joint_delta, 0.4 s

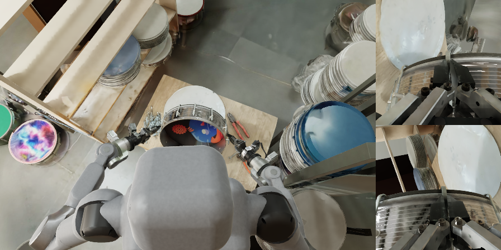R joints -101 62 35 108 110 -24 3, 357 -196 212, 75 50 -43, -40 -17 -90, 6. L joints 77 -46 -13 -102 -115 27 -7, 406 137 211, 57 -67 -47, 32 -35 88, 6. Camera -1 -15 1415, 33 1 -95, -2 -100 -2

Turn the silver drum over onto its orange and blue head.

R567463493500717511719494 L404508546512298493288494
